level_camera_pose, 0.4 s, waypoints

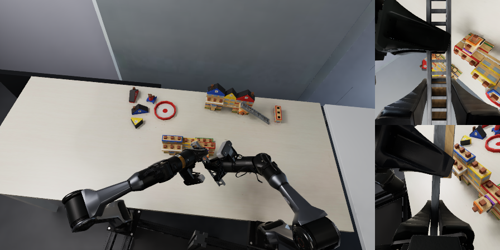R 106 839 320, -81 54 22, 46 37 81, 9. L 71 805 356, 61 55 57, -70 72 6, 31. Camera 1056, 2 86 51, 100 -3 0
R527710330419554522546537581009 L518701339561555557430572506031

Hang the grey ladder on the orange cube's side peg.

R527710330419555522547536581032 L518701339561555557430572506020
